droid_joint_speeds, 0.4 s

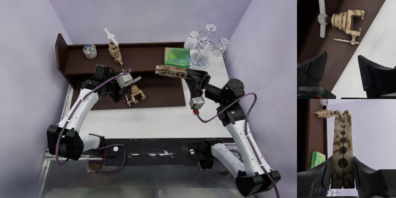R joints 14 46 48 0 -51 -84, 257 -127 392, 42 91 2, 7 -5 100, 44. L joints -12 71 58 -41 25 39, 289 197 175, 44 -52 -73, -83 -55 -11, 70. Camera -167 39 971, 46 0 -89, 3 -100 2

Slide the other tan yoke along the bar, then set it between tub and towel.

[0.00, 0.00, -0.01, 0.01, 0.00, 0.00, 1.00, -0.16, 0.16, -0.07, 0.04, -0.15, -0.12, 0.19]
